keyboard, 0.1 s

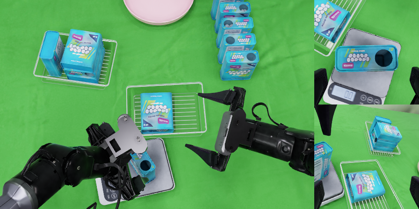R 81 748 278, -82 41 40, 26 -36 90, 99. L -55 801 212, 42 87 27, 53 1 -85, 95. Camera 948, 0 92 39, 100 0 0

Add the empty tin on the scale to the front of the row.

L> d3 f6 w2 x1
